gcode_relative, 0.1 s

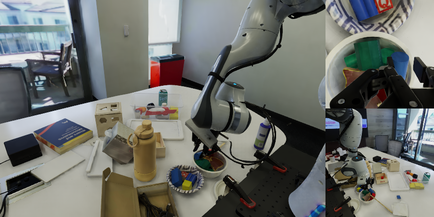R 420 -38 88, 25 6 -97, 97 -4 24, 36. Camera 31 519 634, 67 -59 -46, -65 -76 3

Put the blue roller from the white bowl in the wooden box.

G91 G1 X0.5 Y0.2 Z-2.7 A0.1 B0.1 C0.0 S35.2
